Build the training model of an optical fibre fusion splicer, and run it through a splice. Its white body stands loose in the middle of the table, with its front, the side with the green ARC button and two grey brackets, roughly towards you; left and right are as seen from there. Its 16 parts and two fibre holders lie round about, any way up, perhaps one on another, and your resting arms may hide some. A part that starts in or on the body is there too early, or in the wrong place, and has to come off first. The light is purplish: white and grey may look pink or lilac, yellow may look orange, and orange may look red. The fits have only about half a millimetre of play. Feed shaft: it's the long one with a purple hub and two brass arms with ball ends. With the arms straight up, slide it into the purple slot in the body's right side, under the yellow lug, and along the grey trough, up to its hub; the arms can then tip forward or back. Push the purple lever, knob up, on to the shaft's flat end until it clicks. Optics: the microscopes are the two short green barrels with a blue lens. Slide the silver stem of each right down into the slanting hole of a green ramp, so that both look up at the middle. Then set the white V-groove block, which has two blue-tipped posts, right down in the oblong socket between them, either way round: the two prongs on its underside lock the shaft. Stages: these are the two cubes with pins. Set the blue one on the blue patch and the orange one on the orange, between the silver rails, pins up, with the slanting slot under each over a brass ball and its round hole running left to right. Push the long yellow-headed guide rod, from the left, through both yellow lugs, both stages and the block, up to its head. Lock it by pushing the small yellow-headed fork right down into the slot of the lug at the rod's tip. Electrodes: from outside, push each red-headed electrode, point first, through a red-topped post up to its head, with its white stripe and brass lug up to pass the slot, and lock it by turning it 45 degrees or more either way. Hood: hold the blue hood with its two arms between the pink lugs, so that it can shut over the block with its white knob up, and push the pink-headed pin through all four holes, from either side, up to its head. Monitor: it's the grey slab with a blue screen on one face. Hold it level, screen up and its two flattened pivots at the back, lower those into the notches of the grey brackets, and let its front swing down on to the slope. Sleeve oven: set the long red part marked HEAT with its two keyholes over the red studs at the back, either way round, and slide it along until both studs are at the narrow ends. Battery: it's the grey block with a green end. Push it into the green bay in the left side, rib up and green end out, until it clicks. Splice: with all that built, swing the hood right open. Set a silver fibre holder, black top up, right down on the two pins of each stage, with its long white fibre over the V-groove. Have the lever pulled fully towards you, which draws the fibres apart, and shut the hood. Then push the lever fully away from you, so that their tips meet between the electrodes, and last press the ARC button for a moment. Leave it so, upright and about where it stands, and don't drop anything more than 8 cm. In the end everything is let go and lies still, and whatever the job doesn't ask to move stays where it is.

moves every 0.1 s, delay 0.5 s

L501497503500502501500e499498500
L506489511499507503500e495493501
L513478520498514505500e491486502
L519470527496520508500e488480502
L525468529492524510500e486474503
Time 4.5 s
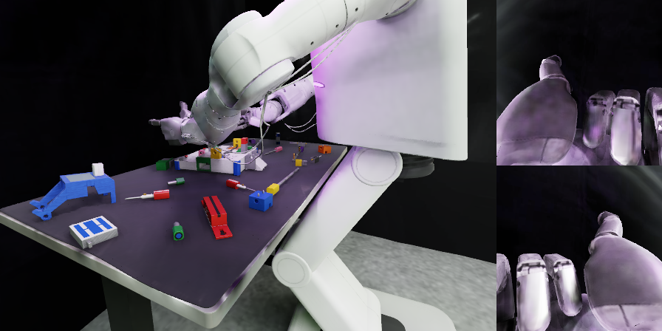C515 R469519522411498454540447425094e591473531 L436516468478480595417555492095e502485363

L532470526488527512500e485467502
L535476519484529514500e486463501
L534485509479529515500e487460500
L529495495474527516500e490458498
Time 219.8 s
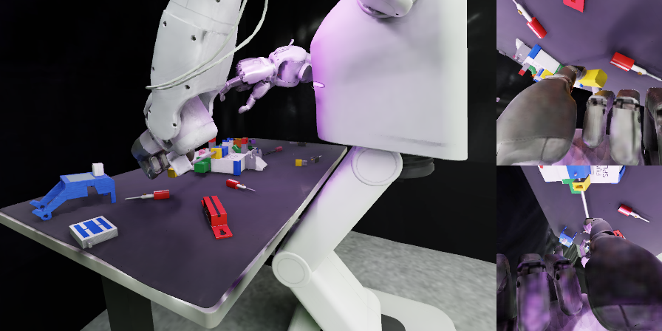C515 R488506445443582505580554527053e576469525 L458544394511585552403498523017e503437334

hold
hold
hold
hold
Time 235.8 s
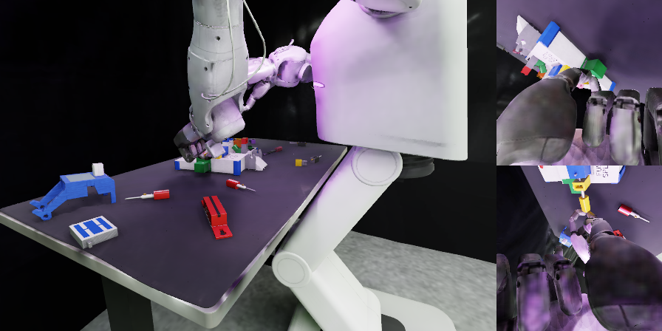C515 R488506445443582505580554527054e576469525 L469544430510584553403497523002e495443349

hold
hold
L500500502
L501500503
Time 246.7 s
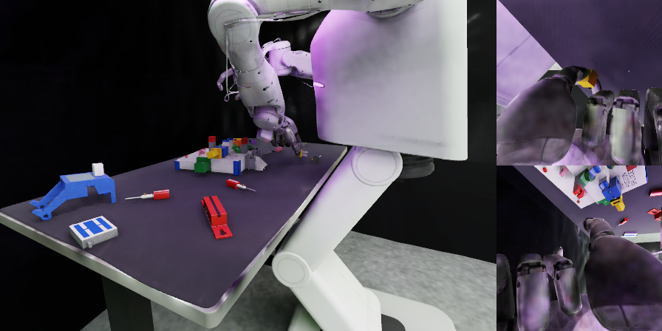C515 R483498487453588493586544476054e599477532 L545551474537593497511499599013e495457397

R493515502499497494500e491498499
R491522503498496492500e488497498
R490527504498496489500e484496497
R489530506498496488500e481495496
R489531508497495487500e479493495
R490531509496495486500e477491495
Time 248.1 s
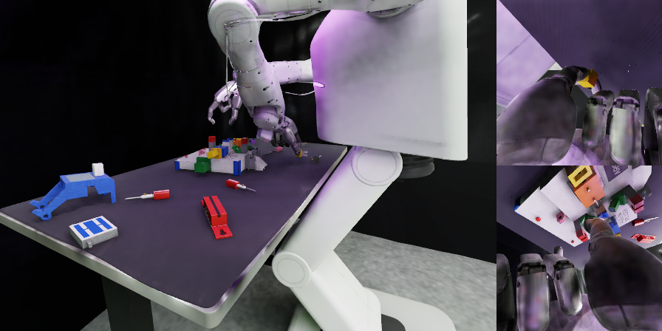C515 R475527497498597478599499488054e579469527 L545551474537593497511499599013e495457397

R494484520497502496500e485485491
R495483517498501497500e487487492
R495484514498501499500e490490493
R496487509e493492495
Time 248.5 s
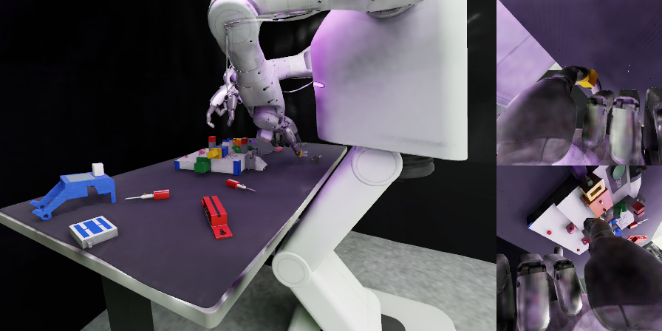C515 R472528507512595471598484489054e570463523 L545551474537593497511499599013e495457397

R498492505499501499500e496495497
R499496502e497499498
hold
hold
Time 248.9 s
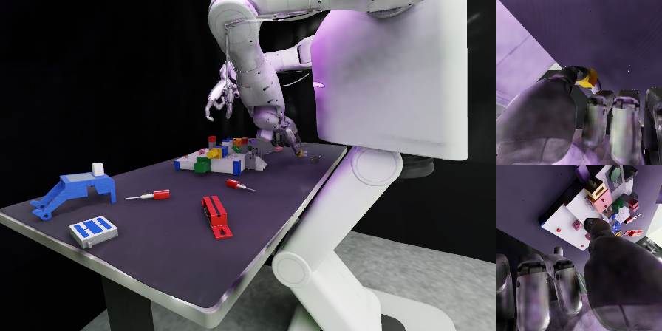C515 R470521515516593467597479488054e565458520 L545551474537593497511499599013e495457397

hold
hold
L504499502500499498490e500502500
L514495508500496493490e501510500
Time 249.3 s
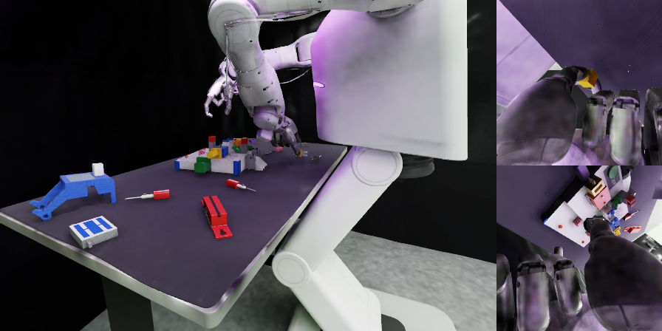C515 R470519517516593466597478487054e563456519 L545551474537593497511499599013e495457397

L527489515500493485490e503520499
L536482522499490478490e506529497
L540474527499487472490e509536495
L538466531499485466490e512542493
L530460534498483461490e517546490
L517457534498480458490e521547488
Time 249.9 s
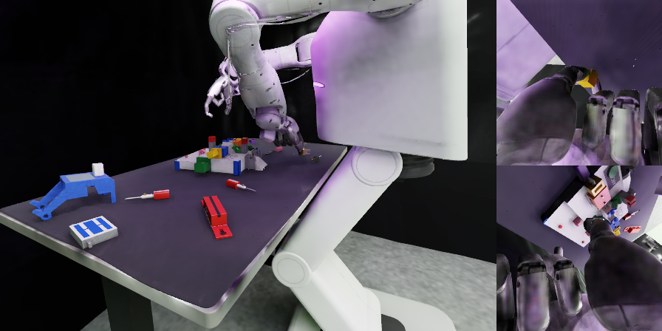C515 R470519517516593466597478487054e563456519 L551549478548588500505498600013e496462397

L500457533498479456490e525546485
L482462529498478455490e529545483
L467472523498477455490e532541480
L453484515498477457490e533536479
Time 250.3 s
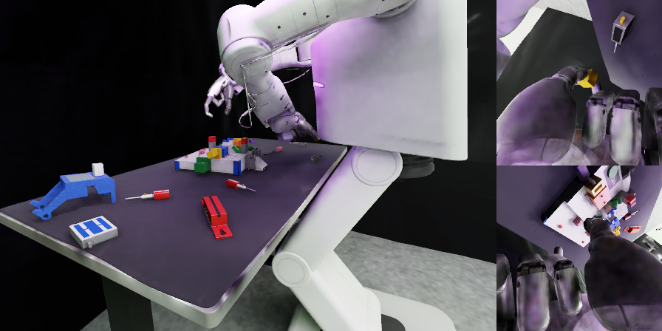C515 R470519517516593466597478487054e563456519 L567534492583554514482503598013e501479394

L445496506498478461490e533531479
L444508497498479465490e531526479
L447516491499481469490e529520481
L454519487499483475490e524515484
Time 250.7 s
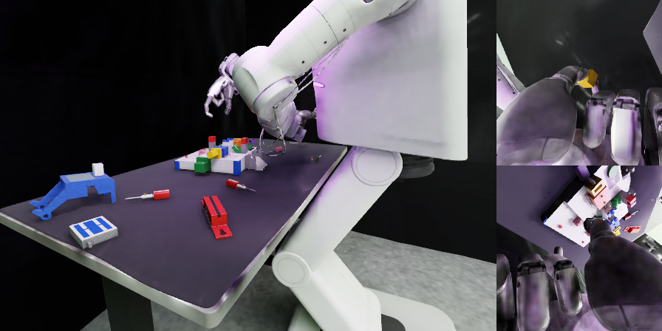C515 R470519517516593466597478487054e563456519 L560517505590493544459527587013e512497387

L467517487499487483490e518510488
L481511491499493490490e511506493
L493504497500498496490e504502497
hold
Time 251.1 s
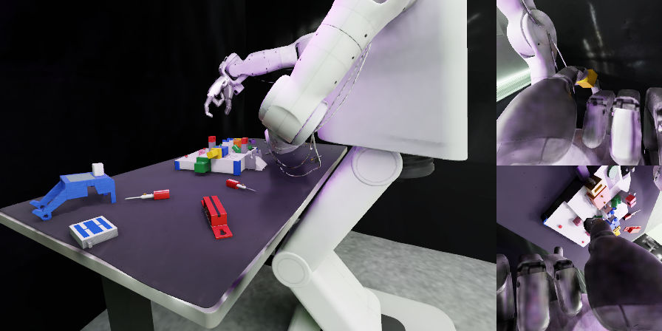C515 R470519517516593466597478487054e563456519 L537518505556453568456553572013e525508379

hold
hold
hold
L499499500e500500500
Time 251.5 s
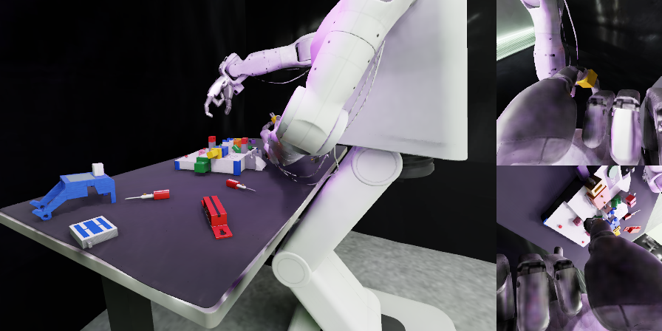C515 R470519517516593466597478487054e563456519 L527523502539446575457562566013e531512376

L497498500501499498490e500500500
L495496500501498496490e500500500
L492494500502498494490e500500500
L488492500502497491490e499500500
L486490500503497489490e499499500
L483490500504497488490e499499501
L481490499504496487490e499499501
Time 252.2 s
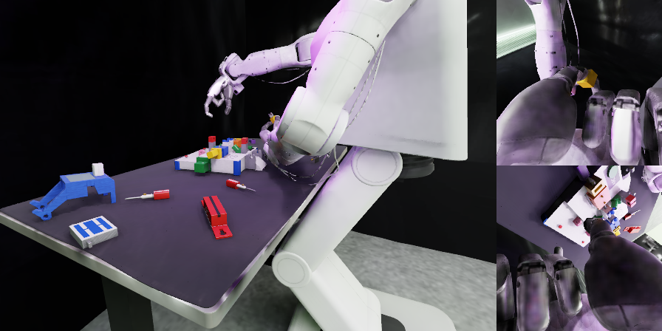C515 R470519517516593466597478487054e563456519 L526521502536444575458562567013e531512376

L479489499504495485490e499499501
L477489498505495483490e499499501
L476490498506495482490e499499502
L475491497506495481490e499499502
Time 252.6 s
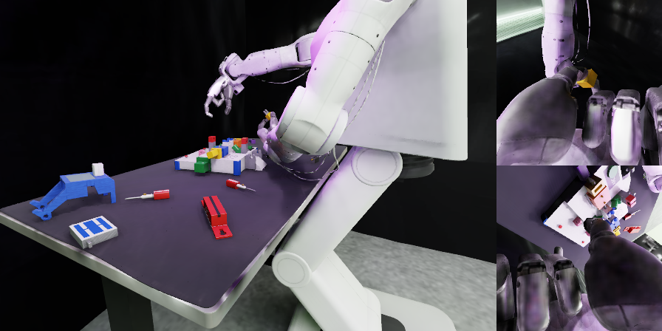C515 R470519517516593466597478487054e563456519 L520518502523436573466565568013e531512376

L475492497506495480490e498499501
L474494496507495479490e498499502
L474495495507495478490e498499502
L475497495507495477490e498499502
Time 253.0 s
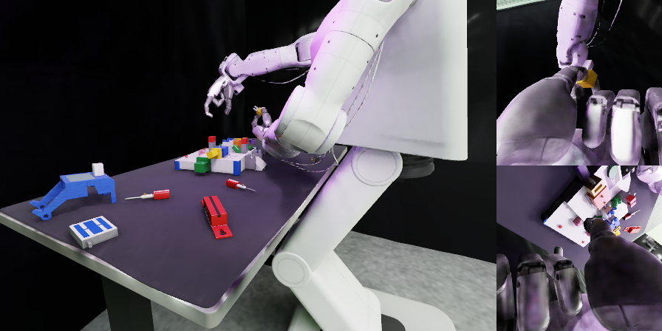C515 R470519517516593466597478487054e563456519 L510513501500427569478567571013e530512376

L476500495507495477490e498499502
L477502495507495477490e499499502
L479504495507495477490e499499502
L481507495507495476490e498499502
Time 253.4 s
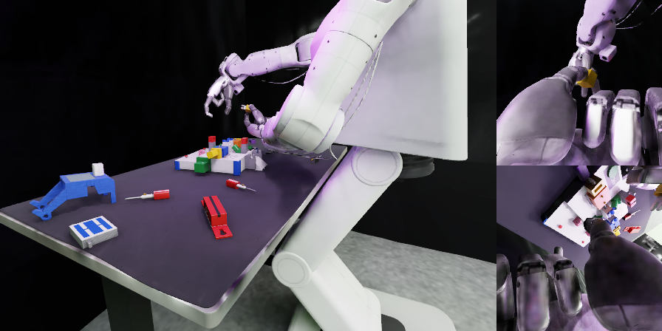C515 R470519517516593466597478487054e563456519 L498510499470426560494564576013e529511377

L483508496507496475490e498499502
L486509497507496476490e498499502
L489511497507496476490e498499503
L492512498507497477490e498499502
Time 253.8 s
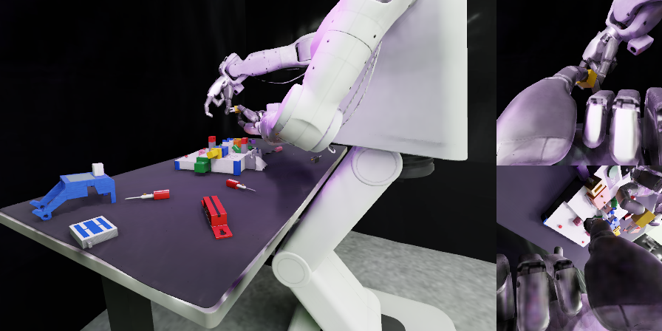C515 R470519517516593466597478487054e563456519 L488511497441436549509555583013e529511378

L495511499507497477490e498499502
L498511500506497477490e499499502
L500511501505498478490e499499502
L503511501505498480490e498499502
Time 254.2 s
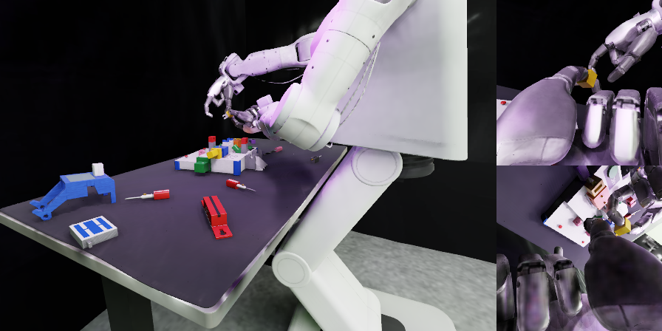C515 R470519517516593466597478487054e563456519 L481516495417459539522540589013e528510379

L505511502505498481490e498499502
L506510503505499481490e499499502
L507508503504500482490e499499501
L508506503504500484490e499499501
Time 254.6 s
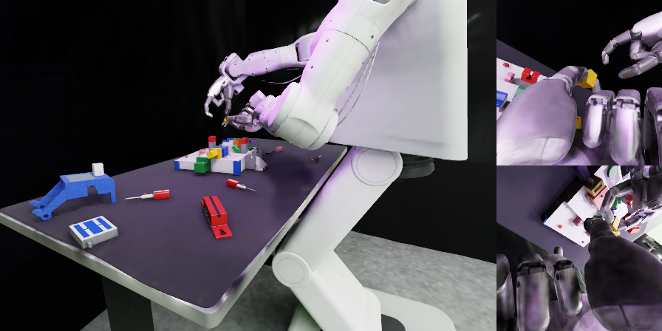C515 R470519517516593466597478487054e563456519 L480522495406487533529522593013e527510380

L508505503503500485490e499499501
L508504502503499487490e499499501
L508504502503500489490e499499501
L507503503502500491490e500500501
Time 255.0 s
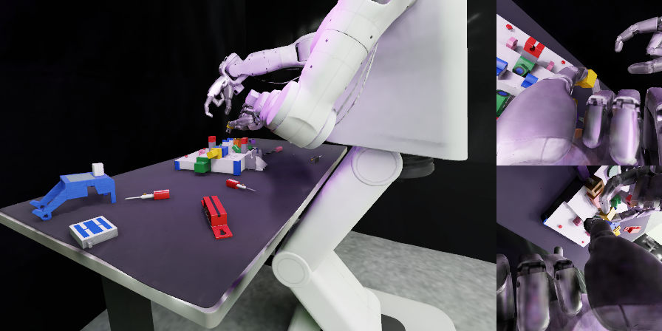C515 R470519517516593466597478487054e563456519 L482526496406512531532506595013e527509380

L505501502501500493490e500500501
L504501501501500495490e499500500
L502501501e499500500
Le500500500
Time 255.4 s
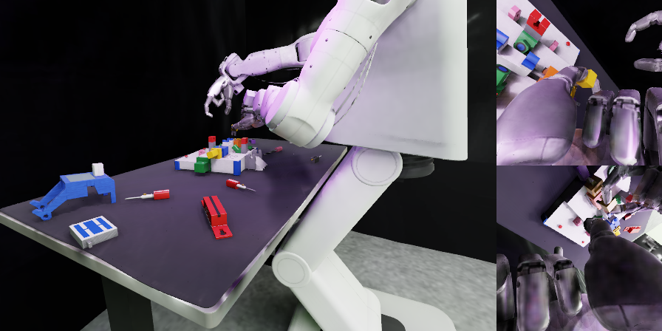C515 R470519517516593466597478487054e563456519 L486529497410530532532496595013e526509381

hold
hold
hold
hold
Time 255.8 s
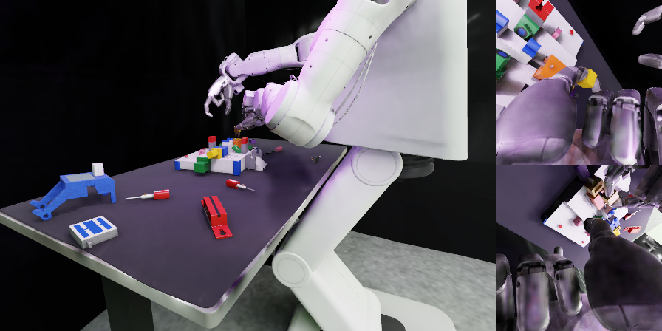C515 R470519517516593466597478487054e563456519 L488529497412536532531492595013e526509381

L500501500500500499490
L500502500499500499490
L500504500
L500504500498501500490
L500503500e491495500
Le492495499
hold
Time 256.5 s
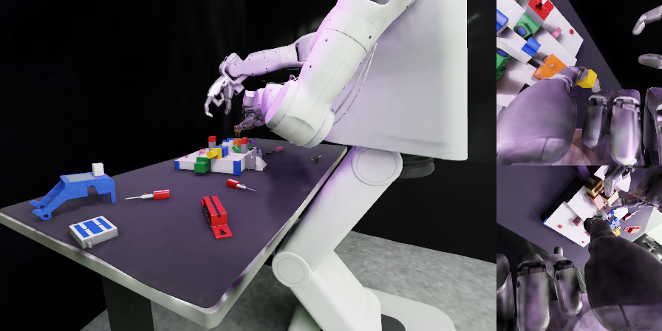C515 R470519517516593466597478487054e563456519 L488530498413537532531492595013e526509381

hold
hold
hold
hold
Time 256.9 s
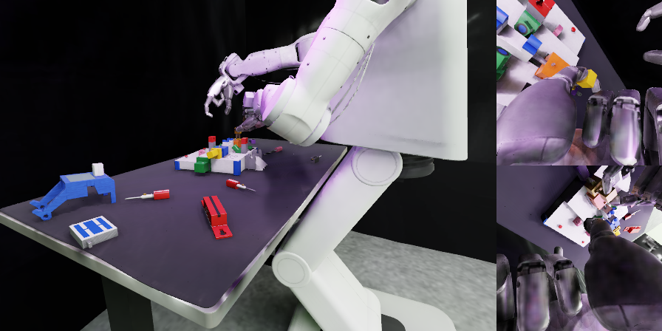C515 R470519517516593466597478487054e563456519 L488531498413537532532494595013e524508381

L500501500
L500503500
L500502500
L500502500
L500504500
L501503500e493495499
Le492495499
hold
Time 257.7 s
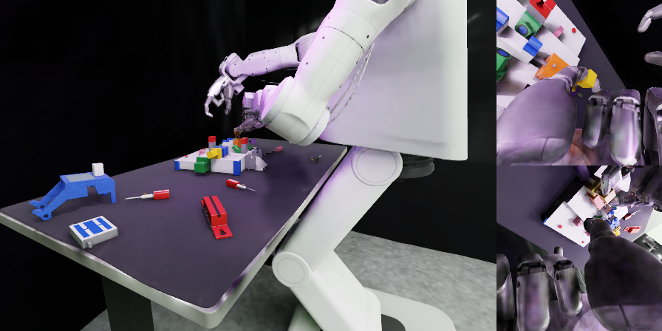C515 R470519517516593466597478487054e563456519 L488532498413537532532494595013e524508381

hold
hold
L499502499
L499503500
